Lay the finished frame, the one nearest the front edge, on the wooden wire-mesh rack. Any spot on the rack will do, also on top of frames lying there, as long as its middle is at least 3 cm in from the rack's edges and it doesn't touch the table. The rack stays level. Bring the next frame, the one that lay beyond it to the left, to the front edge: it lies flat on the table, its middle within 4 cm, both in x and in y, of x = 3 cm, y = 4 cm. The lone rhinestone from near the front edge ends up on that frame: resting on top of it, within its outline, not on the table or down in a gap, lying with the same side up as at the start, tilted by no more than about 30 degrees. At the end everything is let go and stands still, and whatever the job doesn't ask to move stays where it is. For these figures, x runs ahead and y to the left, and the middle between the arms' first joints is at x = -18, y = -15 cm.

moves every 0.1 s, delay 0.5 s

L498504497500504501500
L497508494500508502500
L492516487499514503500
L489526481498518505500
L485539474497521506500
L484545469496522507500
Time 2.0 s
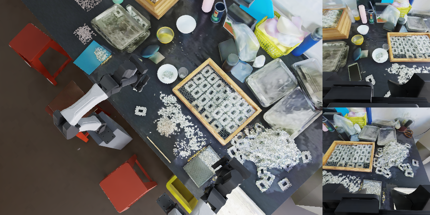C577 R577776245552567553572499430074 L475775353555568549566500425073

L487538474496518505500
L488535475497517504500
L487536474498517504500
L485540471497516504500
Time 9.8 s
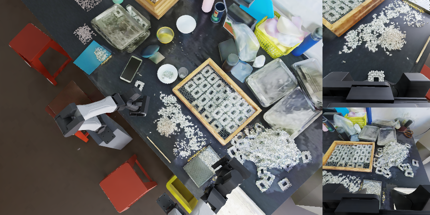C577 R577776245552567553572499430074 L471825320558580490485498401045

L528479511499490502490
L534485515499489502490
L528488514500490501490
L533486517501490499490
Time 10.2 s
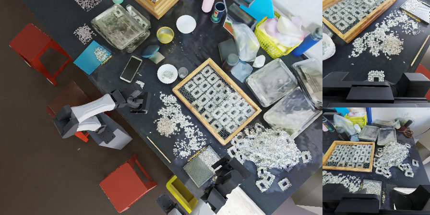C577 R577776245552567553572499430074 L474813322560580492487500401045

L539484519502490497490
L546483521502491495490
L550482523503491494490
L550482523503491494490
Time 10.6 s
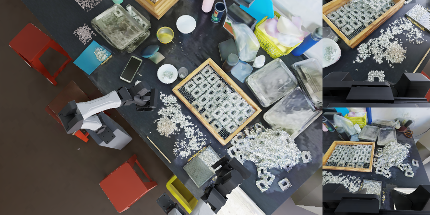C577 R577776245552567553572499430074 L482810324557582495494498400045

L549482523503491495490
L550483523503491495490
L549483523502491495490
L547484521502491495490
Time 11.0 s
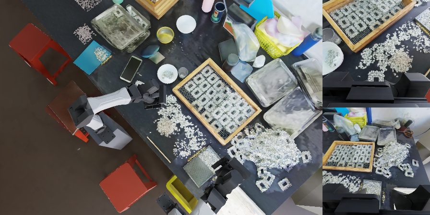C577 R577776245552567553572499430074 L492810328555584498501497400045

L546484520502491496490
L545485520502491497490
L543486518501492497490
L539488518500491499490
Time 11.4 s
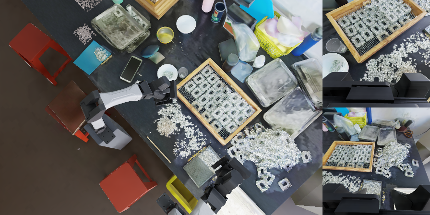C577 R577776245552567553572499430074 L508810335555583503509498400045

L536491516499490501490
L526492512499492502490
L523493510499491502490
L521494510498490503490
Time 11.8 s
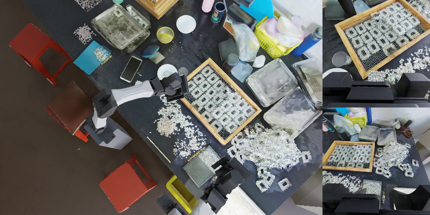C577 R577776245552567553572499430074 L524808341558581509516500401045

L522495511499489502490
L519498510499489502490
L509504506498490503490
L506507504498491503490
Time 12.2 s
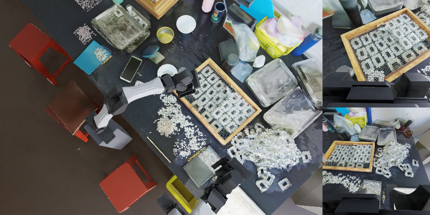C577 R577776245552567553572499430074 L535807346559580514522500402045

L503512503498493503490
L502514503499494503490
L502514502500496502490
L502511502
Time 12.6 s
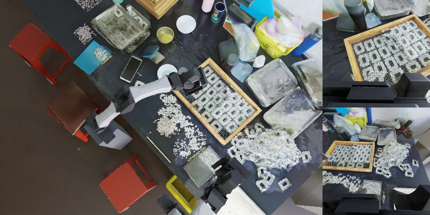C577 R577776245552567553572499430074 L544808350558579519530500405045

L503507502
L503508503
L504507503
L505507503
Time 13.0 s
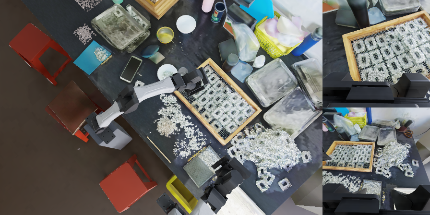C577 R577776245552567553572499430074 L545814351554582521536500407045

L505504503
L505505503
L504506502
L503507502
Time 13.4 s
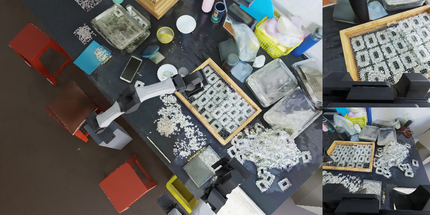C577 R577776245552567553572499430074 L544817351552583521537501407045

L503506502
L503503502
L504501503
L504500502
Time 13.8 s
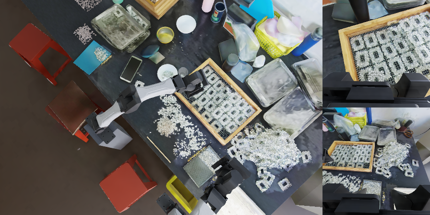C577 R577776245552567553572499430074 L545819351553582522537501407045

L503500502
L503500502
L503500502
L502500501
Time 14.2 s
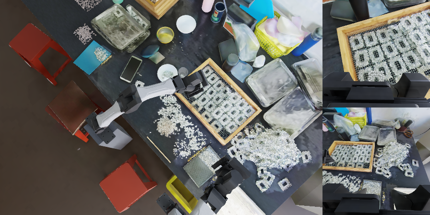C577 R577776245552567553572499430074 L544821351553582522537501407045

hold
hold
hold
L501499501500500499530
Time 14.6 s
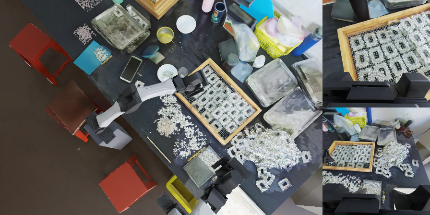C577 R577776245552567553572499430074 L545821351553582522537501407045

L501499501500500499530
L501499501500500499523
hold
hold
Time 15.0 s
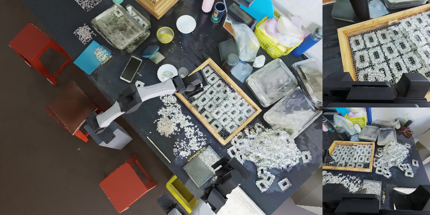C577 R577776245552567553572499430074 L545821351553582522538501407045

hold
hold
hold
hold
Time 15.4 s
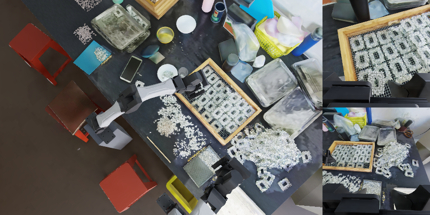C577 R577776245552567553572499430074 L545821351554581523538501407075

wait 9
L500489499
L500480500
L499467500
L499455500
L499452499
L495457498
L486468495497497505500
L477481493496494508500
L466490489494491510500
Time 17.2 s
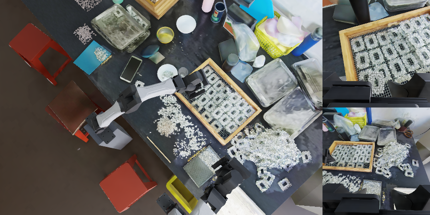C577 R577776245552567553572499430074 L546817352555581523538501407075

L457491488494488511500
L449483488495486509500
L445469488497485506500
L455460491500487502500
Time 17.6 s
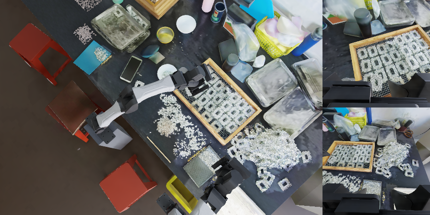C577 R577776245552567553572499430074 L549803352559577525539500408075

L458458494501488499500
L456466495501489500500
L450475494500489502500
L449479498500488502500
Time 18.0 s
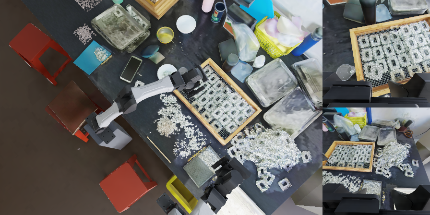C577 R577776245552567553572499430074 L538807349546585523548498412075

L448480502500488501500
L448480504500488500500
L449482506501488500500
L451485507501488500500
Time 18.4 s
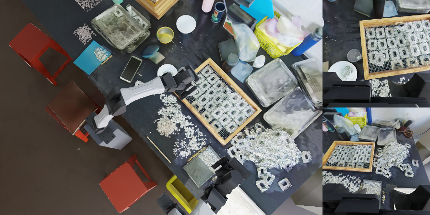C577 R577776245552567553572499430074 L524800344541587526557497418075

L453489507501488500500
L454493509501489500500
L455496511501489500500
L457497513502489499500
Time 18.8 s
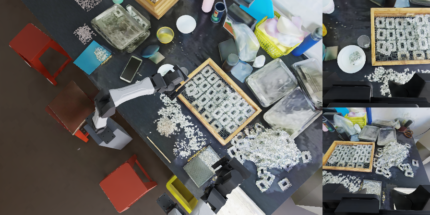C577 R577776245552567553572499430074 L510799343535589527565497424075

L459497514502489499500
L460498514502489499500
L469496513503490498500
L470497512502489499500
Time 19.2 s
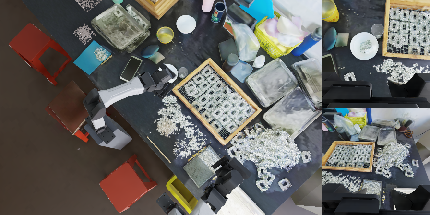C577 R577776245552567553572499430074 L493801344528592528574498432075

L471497511502488499500
L472499512501487500500
L473500511501486501500
L480502511502488501500
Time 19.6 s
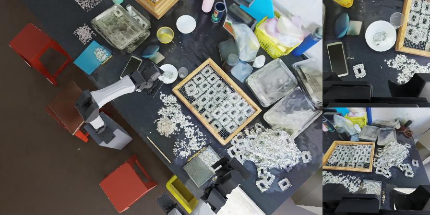C577 R577776245552567553572499430074 L480805347522593529580499440075

L484504510502489501500
L490507511503492500500
L494509513503494499500
L497511513503496499500
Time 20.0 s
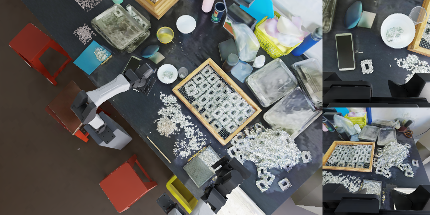C577 R577776245552567553572499430074 L470808350516595528588500452075

L499512513503497499500
L500511511503498500500
L501510510
L501508509
